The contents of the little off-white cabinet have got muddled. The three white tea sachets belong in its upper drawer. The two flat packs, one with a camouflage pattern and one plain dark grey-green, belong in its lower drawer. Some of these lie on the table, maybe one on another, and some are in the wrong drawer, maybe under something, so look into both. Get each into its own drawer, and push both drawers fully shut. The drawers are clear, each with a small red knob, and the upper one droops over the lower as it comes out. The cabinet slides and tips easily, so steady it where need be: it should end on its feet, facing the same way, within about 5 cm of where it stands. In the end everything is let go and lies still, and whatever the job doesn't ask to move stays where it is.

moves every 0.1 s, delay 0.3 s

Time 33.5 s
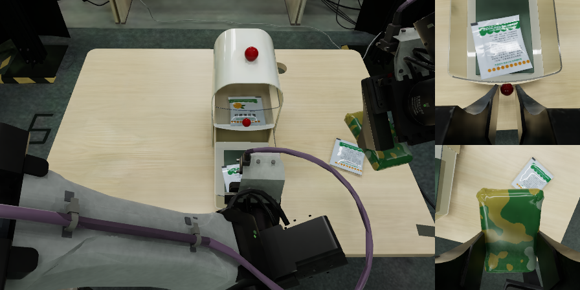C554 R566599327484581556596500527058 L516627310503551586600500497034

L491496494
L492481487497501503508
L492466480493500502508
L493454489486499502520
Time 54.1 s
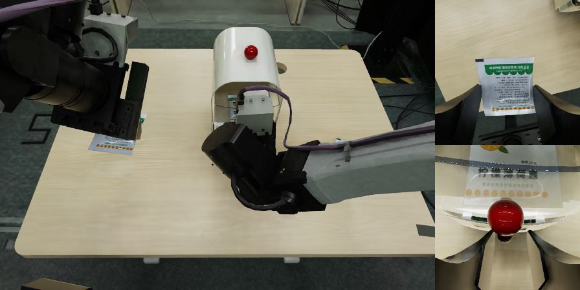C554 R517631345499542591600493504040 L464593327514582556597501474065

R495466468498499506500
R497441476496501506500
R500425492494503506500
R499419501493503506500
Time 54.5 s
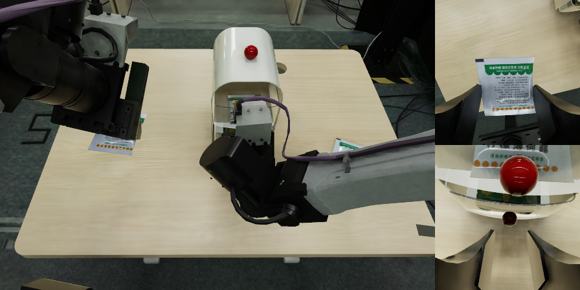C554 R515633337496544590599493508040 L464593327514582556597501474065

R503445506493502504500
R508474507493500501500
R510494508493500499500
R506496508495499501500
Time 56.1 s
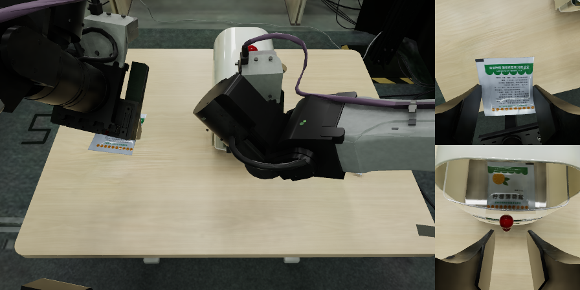C554 R516611341499549587600495504040 L464593327514582556597501474065

R493493504499498504500
R492493504499498504500
R493493504499498504500
R493493504499498504500
R492493504499498504500
R492493504499498504500
R492493504499498504500
R493493504499498504500
R493493504499498504500
R494494504499498504500
R495495503499498503500
R495495503499499503500
R495494503499499503500
R495494503499499503500
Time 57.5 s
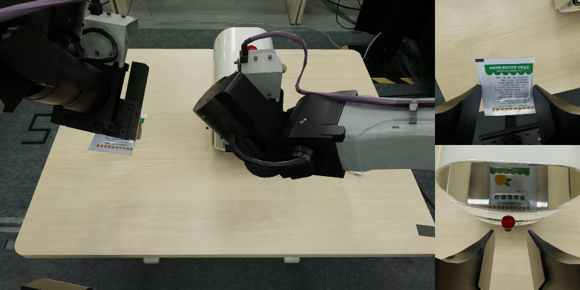C554 R516610341498550587600496505040 L464593327514582556597501474065

R496496503499499503500
R496497503
R497497503
R497497507
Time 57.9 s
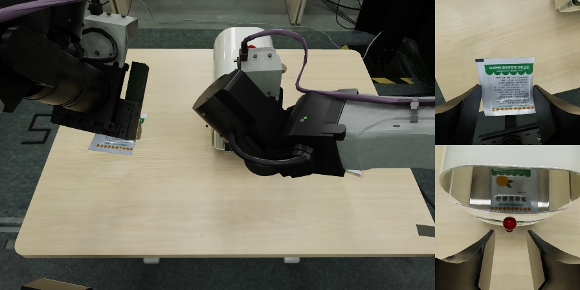C554 R515610341497550587600497505040 L464593327514582556597501474065

R497497511
R496496514499498502500
R495496516500498502500
R493495512500497503500
R492495508500497504500
R491494505500498504494
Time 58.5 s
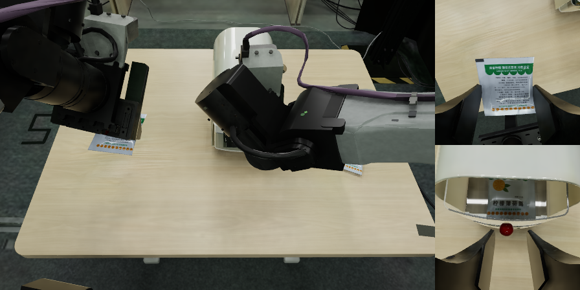C554 R516610343498550586600496504040 L464593327514582556597501474065

R492494504500498504494
R493494504500498504488
R493495504500498504488
R493495504500498504488
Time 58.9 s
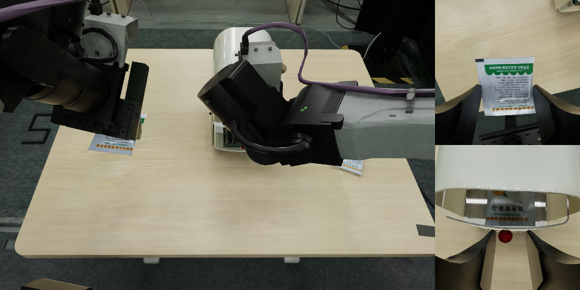C554 R516610345498550586600496505034 L464593327514582556597501474065

R493495504500499504488
R494495504500499504489
R495495504501499503491
R495495504501499503491
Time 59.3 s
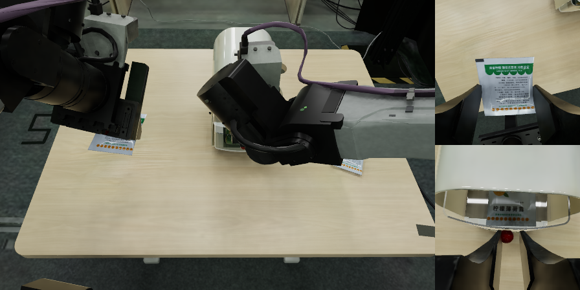C554 R516610345497551586600496506017 L464593327514582556597501474065

R495495504501499503495
R495495504501499503495
R496499495502499503495
R496503485503499503504
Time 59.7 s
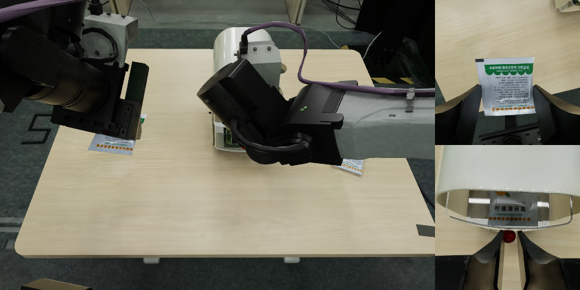C554 R516610345497551586600497506016 L464593327514582556597501474065

R497507471505499503500
R500510459506499503500
R500510461504499502500
R500514459503499502500
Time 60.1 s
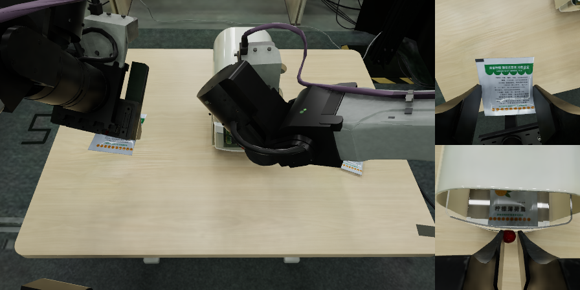C554 R516610344497548588600497505016 L464593327514582556597501474065

R499517457503499502500
R500516461502498502500
R500515463501498502500
R501511467500499503500
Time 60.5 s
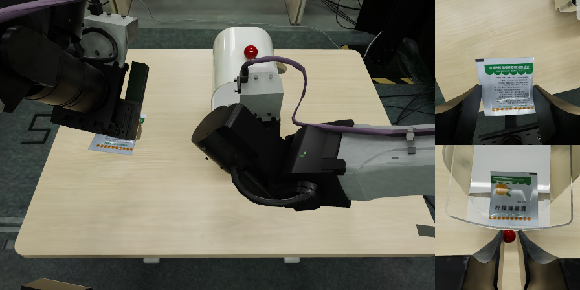C554 R515612335497541591600497504016 L464593327514582556597501474065

R502507476500499503500
R503504482
R505502489
R505501492
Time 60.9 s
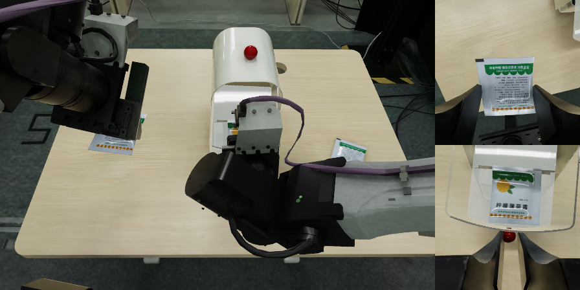C554 R514616326495538592600497506016 L464593327514582556597501474065

R505500492499500501520
R505501492499500501520
R505500492499500501514
R506501493
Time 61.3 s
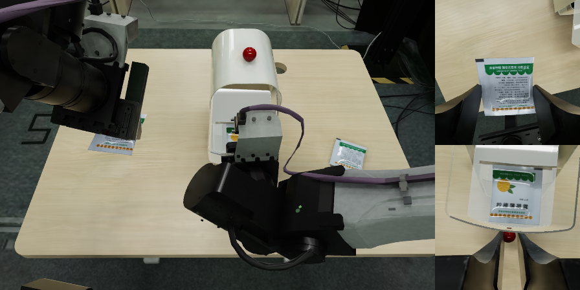C554 R513617324495538592600498507019 L464593327514582556597501474065

R506501493
R506500493
R517496483496502500505
R527492473493504501500
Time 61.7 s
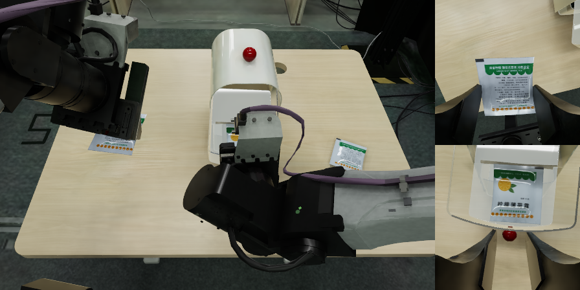C554 R513617324494538592600499506035 L464593327514582556597501474065

R529490473493504501500
R538489477490506502508 L515499502502498500500
R547495483487509502508 L529499504503496500500
R554501484485510501505 L539499507504495500500
R559505487483510500509 L541498511505492500500
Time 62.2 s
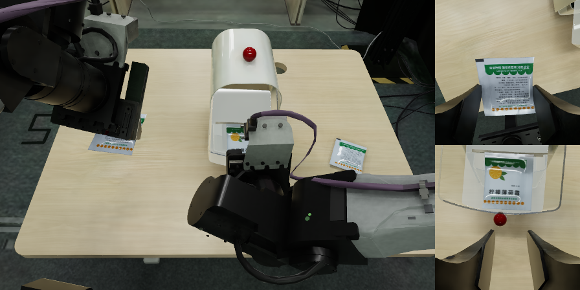C554 R517615318496542591600501504043 L464593327514582556597501475065

R562507491482511500509 L539495515507488500500
R559507492483511500505 L537491517509487499500
R557507496482510500508 L539485519511487498500
R556508500482510500508 L541481521513486498500
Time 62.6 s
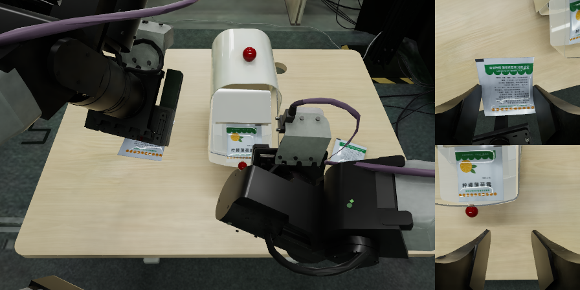C554 R529614316502554584600505495056 L478597325513583554596502473065

R555508503482509500505 L541481521513487497500
R550508508482508499508 L541483520512487497500
R546508510482505499508 L540484519512487497500
R543509513482504499505 L542483518512488497500
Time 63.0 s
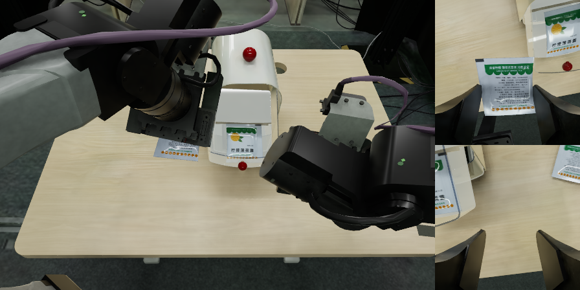C554 R542614319508564576598508483063 L489597327509582557598504478065

R541507514482503500508 L544483517512488497500
R537504515483502501508 L543484516511488497500
R532501517483502502505 L542485515511488498500
R528500520483502502508 L527487511509490499500
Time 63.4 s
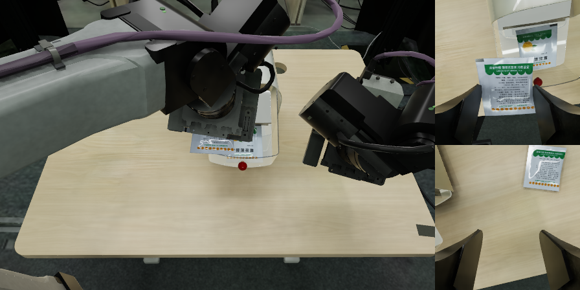C554 R556617328516574565595506470072 L503597330505579561599505485065

R526504519482502502508 L511488507507493500500
R524509514482501501505 L499489505505494500500
R517508503485500501500 L497488504505495501500
R508512497488498501500 L498488504505496501500
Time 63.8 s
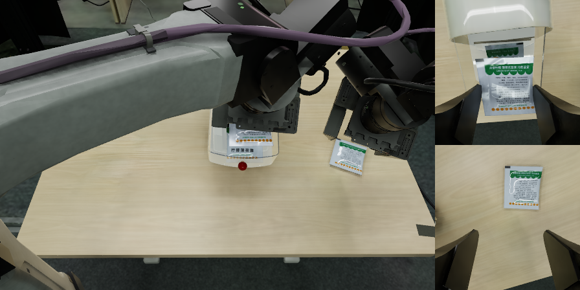C554 R568617340519583553592504461086 L516596333503575566600503492065

R503515494491497501500 L499488504505497501500
R502517495493498501500 L499489503504497500500
R503517497494499501500 L499489503504498500500
R502515498496499501500 L499489503504498500500
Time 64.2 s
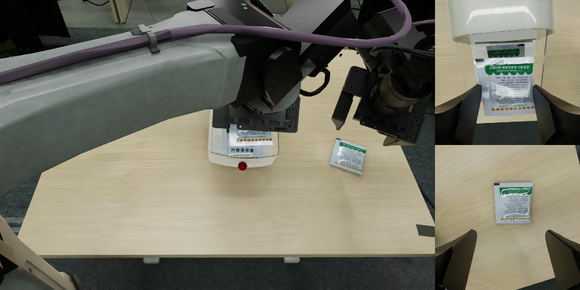C554 R573619344519587545591501459086 L515596333501575566600503494065

R501515497496499501500 L500489503504498501500
R501515496496499501500 L500489503504498501500
R502516495496500501500 L500489503504498500500
R504517495495500500500 L500489503504498500500
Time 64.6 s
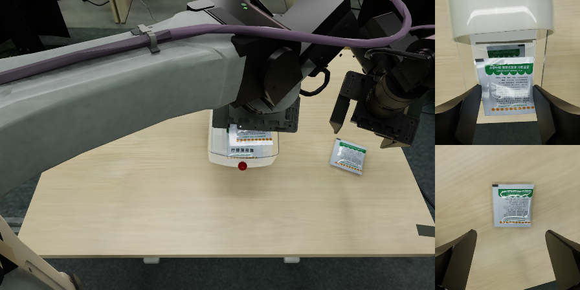C554 R573623346519588543592500460086 L515596333501575566600503495065

R503516494495500500500 L500489503504498500500
R503513492495500500500 L500489503504498500500
R502510491496499501500 L500489503504498500500
R502508491496499501500 L500490503504498501500
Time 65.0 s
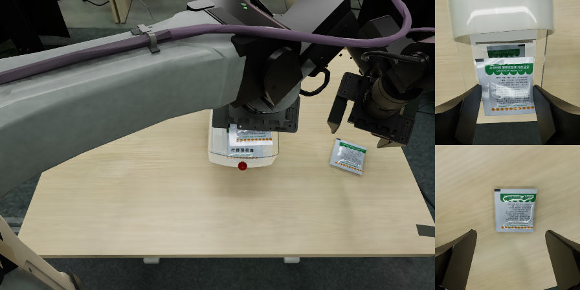C554 R573625347519588543591500459086 L515596333501575566600503495065

R503508490496500501500 L500493501503498501500
R503507490496500500500 L500497500
R503507489496500500500
R503507489496500500500
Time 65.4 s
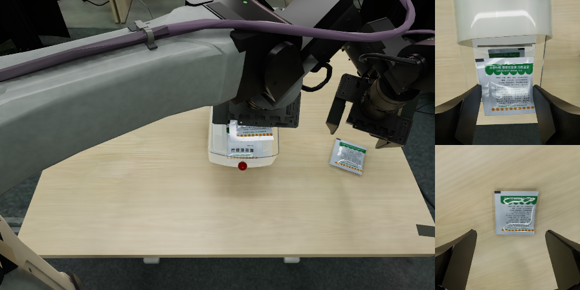C554 R573626348518588543592500460086 L515593335500573569600503496065

R503507489496500500500
R503507489496500500500
R503507489496500500500
R502506491496500501500
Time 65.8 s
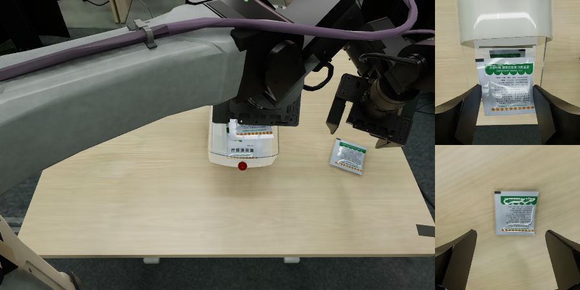C554 R573626348518588543592500460086 L515593334499572569600504497065

R501503494
R501501496
R501500496
R501500497
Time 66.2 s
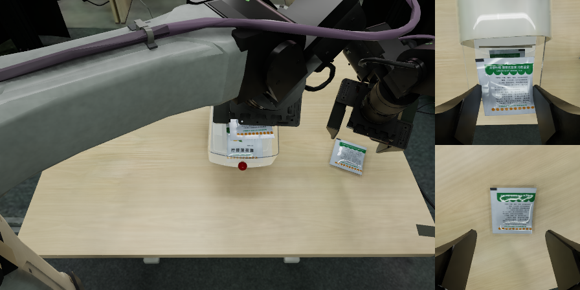C554 R574628346518590541592500460086 L515593334499572569600504497065

R501500497
R501500497
R501500497
R501500497
R501500497
R501500497
R502500497
R502500498
R501499498
hold
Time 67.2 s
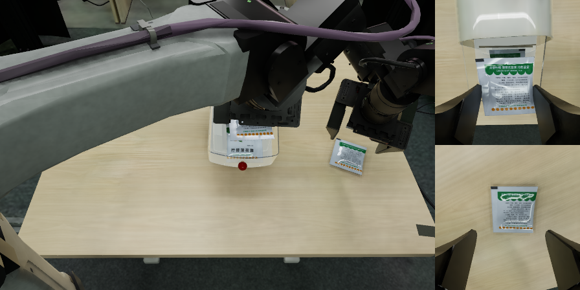C554 R574628346518590540592500460086 L515593334499572569600504497065

hold
R502514500 L498510504
R504528502 L497521508499500500500
R504530503 L497524509
R500527509 L497532511
R496522512504499501500 L497536515498501499500
R495519511504499501500 L498535515
R496517510503499501500 L500532513498502498500
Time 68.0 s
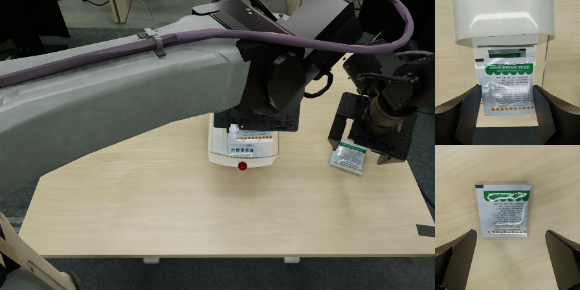C554 R576636343519591536591497459086 L515597335498572569600505497065

R496515509503499501500 L503527510499503498500
R496514509503499501500 L503525509499503497500
R497507507502499500494 L502520507499502498500
R497501506502499500494 L501515505
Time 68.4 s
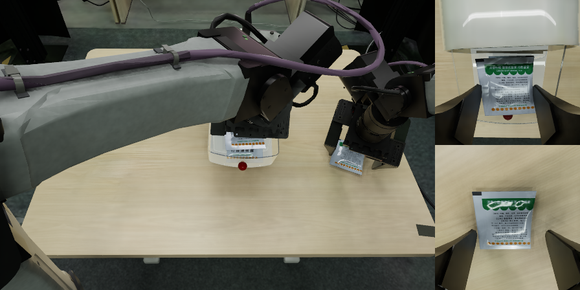C554 R576641344519591538591498459086 L514606338497573568600506498065

R499501504501499500488 L500510504499502498514
R499501504501499499488 L499509502499502499509
R499501504501499499488 L498510501498502499505
R499501504501499499488 L497510501
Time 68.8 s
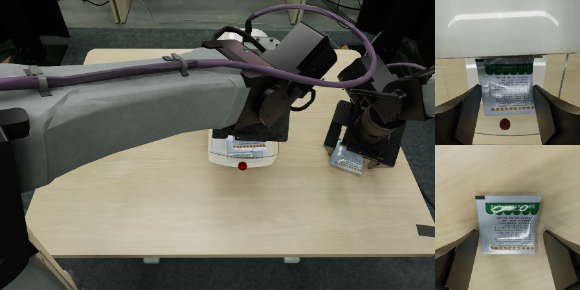C554 R575642345518590539591499459079 L515608340498573569600505498067

R499501504501499499488 L497510500
R499501504501499499488 L497510500
R499501504501499500494 L497510500
R499501504501500500494 L497510500
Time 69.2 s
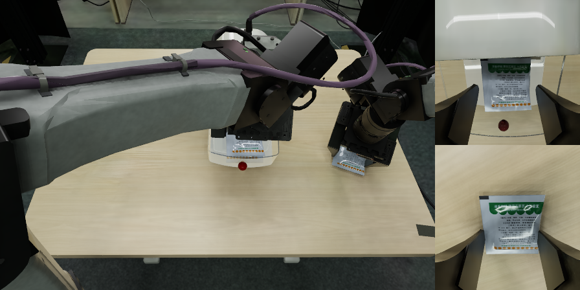C554 R575642345518590539591499459064 L515608340499572569600504498074

R499501504501500500494 L497510501
R499501504501500500504 L497510501
R499501504 L497496497
R499501504 L497481493
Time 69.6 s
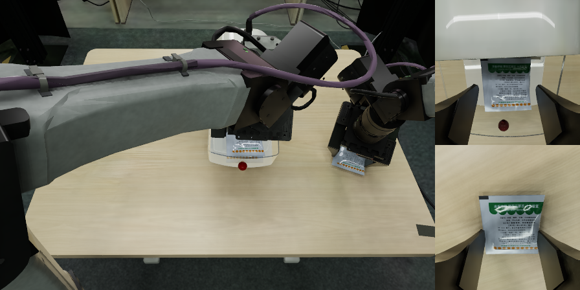C554 R575642345518590539591499460064 L515608340499572569600504498074

R499501504 L498470490
R498477503 L489459486498503499500
R498453503 L477456482497503499500
R492441498502499500500 L463468479496505499500
R488437491503498500500 L458477481496506499500
R487441481503497499500 L453490485495507499500
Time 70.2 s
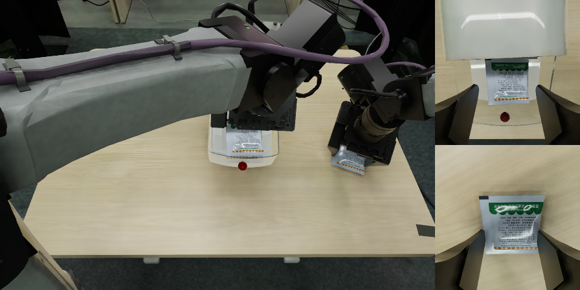C554 R575639346518590539591499460064 L513600338498573568600505498074

R491457481501498498500 L463503487494506501500
R489463478503498498500 L466509487493508502506
R486464476504498498500 L468508487494509501506
R479459473507497498500 L461506486494509500500
